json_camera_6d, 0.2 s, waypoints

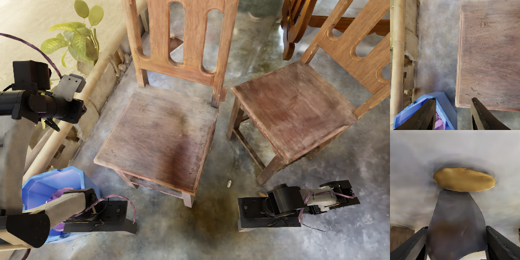R 479 425 1260, -42 26 87, -40 81 -43, 49. L -362 -67 704, 4 -6 100, 95 30 -2, 30. Camera 1367, 0 -47 -88
{"right": {"position": [0.479, 0.425, 1.260], "rotation": [0.813, 0.530, 0.242, -0.399, 0.809, -0.433], "gripper": 0.049}, "left": {"position": [-0.362, -0.067, 0.704], "rotation": [0.297, -0.952, -0.075, 0.954, 0.299, -0.023], "gripper": 0.030}}

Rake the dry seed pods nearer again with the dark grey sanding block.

{"right": {"position": [0.479, 0.426, 1.258], "rotation": [0.827, 0.505, 0.247, -0.363, 0.815, -0.452], "gripper": 0.007}, "left": {"position": [-0.362, -0.067, 0.704], "rotation": [0.298, -0.951, -0.078, 0.953, 0.301, -0.025], "gripper": 0.030}}
